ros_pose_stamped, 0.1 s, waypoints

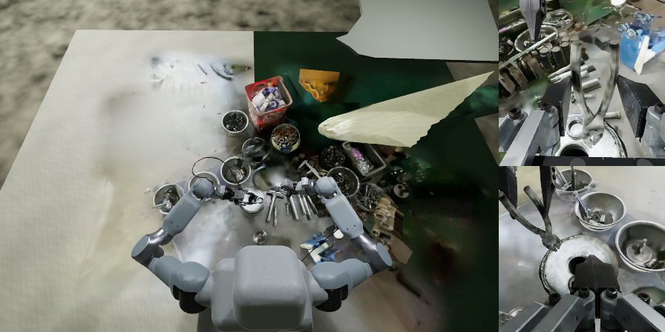R 449 -92 389, 14 81 -56, 99 -17 1, 0. L 392 -4 386, -6 -89 -45, -98 14 -14, 39. Camera 60 46 1557, 41 -1 -91, -1 -100 1
right_pose: {position: {x: 0.4485, y: -0.0915, z: 0.3892}, orientation: {x: -0.673, y: -0.573, z: -0.360, w: 0.298}}
right_gripper: {position: 0.0000}
left_pose: {position: {x: 0.3922, y: -0.0039, z: 0.3861}, orientation: {x: 0.531, y: -0.666, z: 0.385, w: 0.355}}
left_gripper: {position: 0.0389}

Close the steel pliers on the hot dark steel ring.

right_pose: {position: {x: 0.4529, y: -0.0778, z: 0.3848}, orientation: {x: -0.659, y: -0.586, z: -0.355, w: 0.310}}
left_pose: {position: {x: 0.4209, y: -0.0155, z: 0.3801}, orientation: {x: 0.549, y: -0.618, z: 0.409, w: 0.387}}
left_gripper: {position: 0.0000}
